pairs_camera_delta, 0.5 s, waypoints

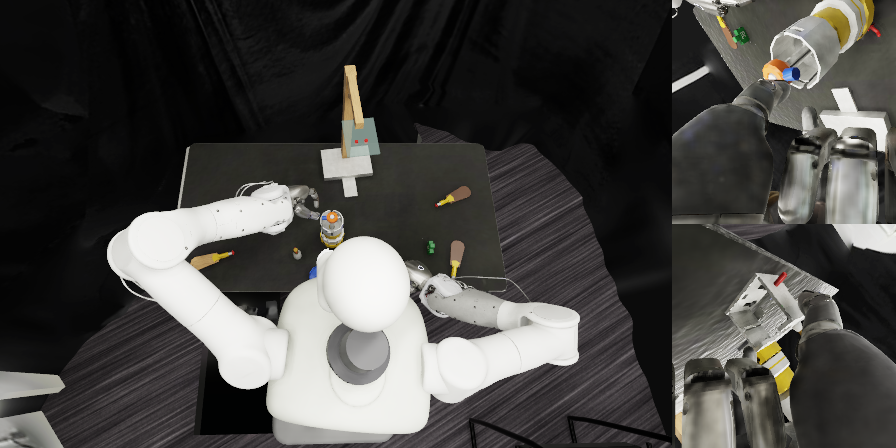R 163 184 1251, -71 29 64, 8 94 -34, 69, tips -50 -62 203, -47 -142 202, -17 -80 100, 3 -81 93, 21 -87 83. L -59 -41 1105, 49 47 74, -15 -79 60, 25, tips -34 86 197, -33 118 197, -13 80 100, 8 81 93, 26 87 83. Camera 1275, 1 -35 -94

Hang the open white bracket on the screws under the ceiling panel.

R: position x=-2 y=+1 z=+3 rotation rx=+0.0 ry=+0.0 rz=-0.1 grip=-56 thumb thumb_x=+4 thumb_y=-10 thumb_z=-1 index index_x=+4 index_y=+9 index_z=+0 | L: position x=+0 y=+0 z=+0 rotation rx=+0.0 ry=+0.0 rz=+0.0 grip=+2 index index_x=+0 index_y=-1 index_z=+0 ring ring_x=+0 ring_y=+0 ring_z=+0
